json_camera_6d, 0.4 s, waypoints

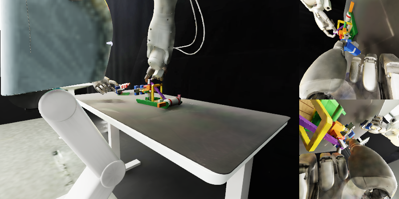R -2 -113 935, -46 69 55, -66 15 -74, 30, tips -37 -76 202, -33 -111 201, -18 -75 101, 2 -78 93, 20 -85 82. L -205 -61 976, 83 36 -41, 1 74 67, 58, tips -53 68 199, -54 138 199, -21 77 100, 0 79 94, 18 86 83. Camera 200, 0 -98 -19
{"right": {"position": [-0.002, -0.113, 0.935], "rotation": [0.592, 0.707, -0.388, -0.659, 0.148, -0.737], "gripper": 0.030, "thumb": [-0.037, -0.076, 0.202], "index": [-0.033, -0.111, 0.201], "middle": [-0.018, -0.075, 0.101], "ring": [0.002, -0.078, 0.093], "little": [0.020, -0.085, 0.082]}, "left": {"position": [-0.205, -0.061, 0.976], "rotation": [-0.552, 0.565, -0.614, 0.011, 0.741, 0.672], "gripper": 0.058, "thumb": [-0.053, 0.068, 0.199], "index": [-0.054, 0.138, 0.199], "middle": [-0.021, 0.077, 0.100], "ring": [0.000, 0.079, 0.094], "little": [0.018, 0.086, 0.083]}}

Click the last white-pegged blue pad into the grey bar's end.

{"right": {"position": [-0.002, -0.113, 0.935], "rotation": [0.591, 0.707, -0.388, -0.659, 0.147, -0.737], "gripper": 0.032, "thumb": [-0.037, -0.076, 0.202], "index": [-0.033, -0.110, 0.201], "middle": [-0.018, -0.075, 0.101], "ring": [0.002, -0.078, 0.094], "little": [0.020, -0.085, 0.082]}, "left": {"position": [-0.169, -0.057, 0.931], "rotation": [-0.327, 0.301, -0.896, -0.015, 0.946, 0.323], "gripper": 0.014, "thumb": [-0.053, 0.068, 0.199], "index": [-0.054, 0.138, 0.199], "middle": [-0.021, 0.077, 0.100], "ring": [0.000, 0.079, 0.094], "little": [0.018, 0.086, 0.083]}}
